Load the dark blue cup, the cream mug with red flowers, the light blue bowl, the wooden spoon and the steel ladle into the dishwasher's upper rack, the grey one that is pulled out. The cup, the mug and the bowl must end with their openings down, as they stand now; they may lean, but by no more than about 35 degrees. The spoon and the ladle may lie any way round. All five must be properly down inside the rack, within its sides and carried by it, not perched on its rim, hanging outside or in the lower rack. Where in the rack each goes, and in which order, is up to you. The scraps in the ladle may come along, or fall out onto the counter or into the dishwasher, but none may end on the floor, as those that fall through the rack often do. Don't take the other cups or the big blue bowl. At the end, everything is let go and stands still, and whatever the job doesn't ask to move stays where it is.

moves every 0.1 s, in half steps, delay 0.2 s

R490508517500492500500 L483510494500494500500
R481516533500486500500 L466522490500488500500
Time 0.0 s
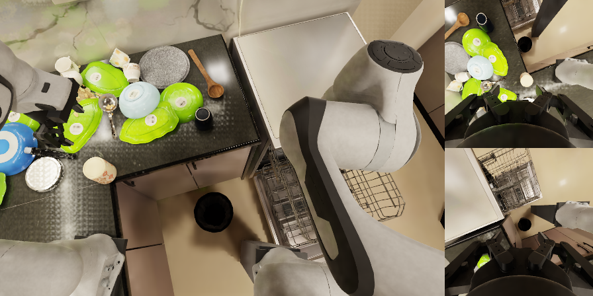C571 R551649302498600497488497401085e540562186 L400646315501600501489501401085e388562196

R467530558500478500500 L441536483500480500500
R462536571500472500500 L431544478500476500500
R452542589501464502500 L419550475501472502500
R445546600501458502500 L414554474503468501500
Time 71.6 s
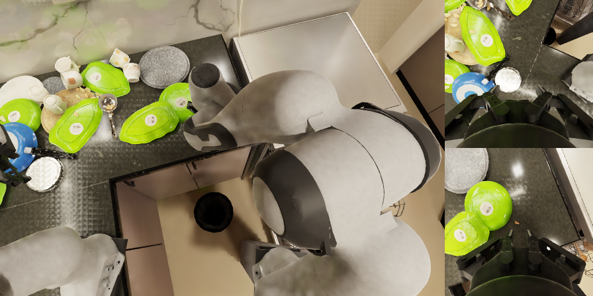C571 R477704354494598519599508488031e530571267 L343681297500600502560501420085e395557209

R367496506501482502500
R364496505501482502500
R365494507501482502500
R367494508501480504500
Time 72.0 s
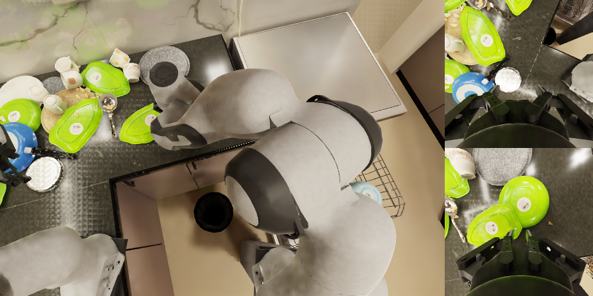C571 R448703354489598519599511502031e521578272 L343681297500600502560501420085e395557209

R367494506501480504500
R367498508501482502500
R366502509501484502500
R380512507500488500500
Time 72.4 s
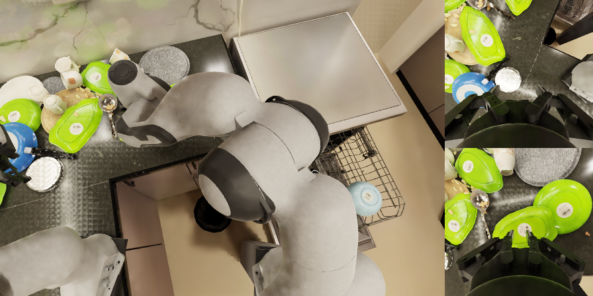C571 R416702355483597518598514517031e509591277 L343681297500600502560501420085e395557209

R393520508500492500500
R418522509
R430522509
R454516508
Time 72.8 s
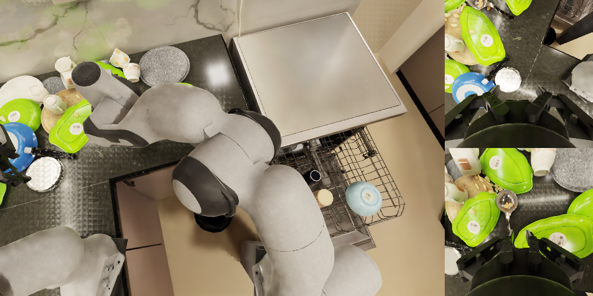C571 R393706355481597517596515523031e497606279 L343681297500600502560501420085e395557209

R466510507
R485502506
R497498503
R503496503
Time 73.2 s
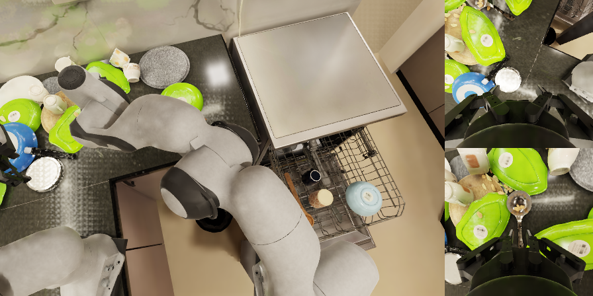C571 R385710356481597517596514522031e491616279 L343681297500600502560501420085e395557209

R503496501
R502496499
R502496499
R502496499
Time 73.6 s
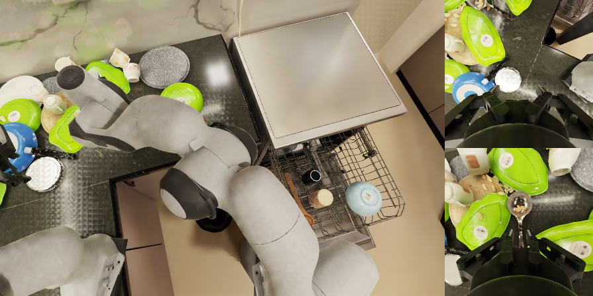C571 R385710356482597518596514523031e490617279 L343681297500600502560501420085e395557209

hold
hold
hold
hold
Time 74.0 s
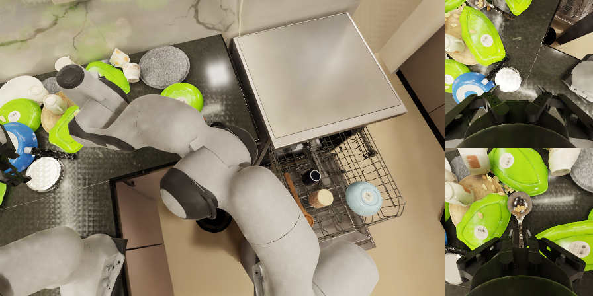C571 R386709356482597517596514523031e490616279 L343681297500600502560501420085e395557209

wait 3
R499508507501498502500
R495518515504496505500
R494528517504496505500
R491532516505496502500
R490528513
R489528511
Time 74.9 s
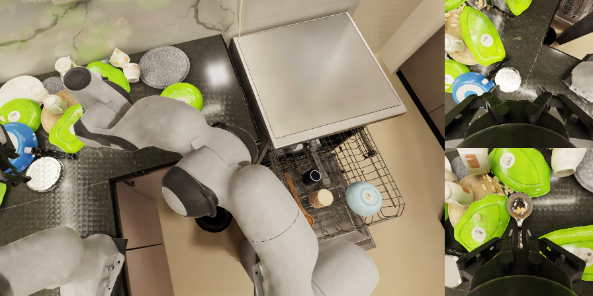C571 R385713358479596518595516526031e491619280 L343681297500600502560501420085e395557209

R493530509
R493528509
R494514507
R497504503
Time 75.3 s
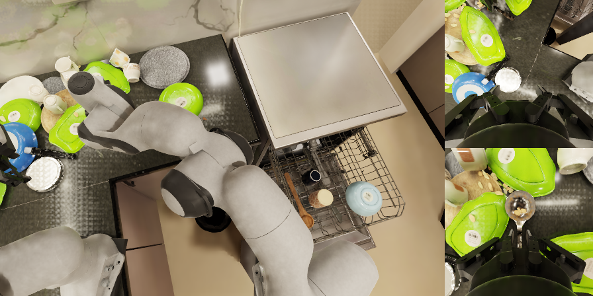C571 R384719360478596519595516526031e489625280 L343681297500600502560501420085e395557209

hold
hold
hold
hold
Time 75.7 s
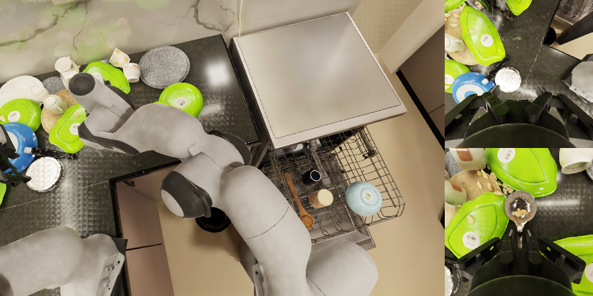C571 R383720360479596519595516526031e488628280 L343681297500600502560501420085e395557209

R498500501500500500469
R498500501500500500469
R500500500500500500473
R500502500500500500482
R500502500500500500487
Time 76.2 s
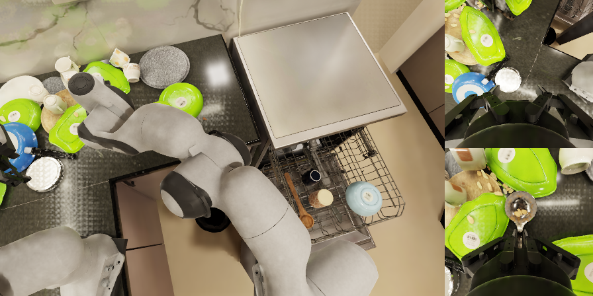C571 R383720360479596519595516526015e488628280 L343681297500600502560501420085e395557209

R500502500500500500487
R502482499500500500487
R506464498
R510436498
R514422497
R527414493
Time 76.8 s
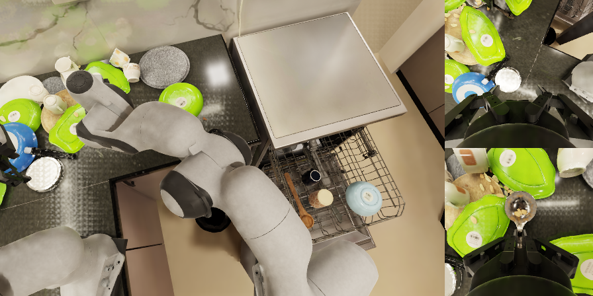C571 R384715361479596520595516527013e489624280 L343681297500600502560501420085e395557209

R542410492
R584432490
R614456489
R638496485
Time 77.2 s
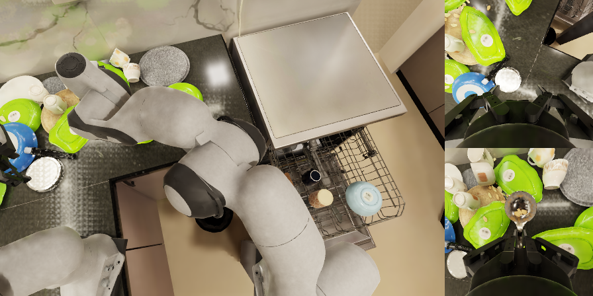C571 R390698360479596520595515526013e496608279 L343681297500600502560501420085e395557209

R639506487
R637508486
R636506484
R636504484
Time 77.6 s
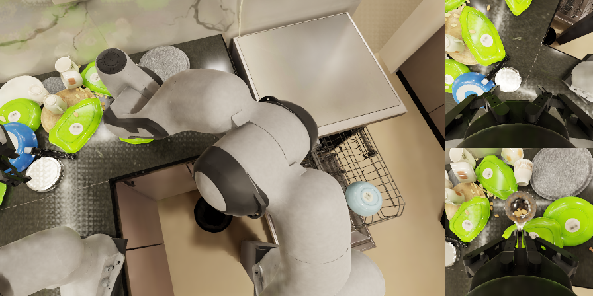C571 R418697360479596519595515526013e512589278 L343681297500600502560501420085e395557209

R637506486
R635506487
R635506487
R634506485
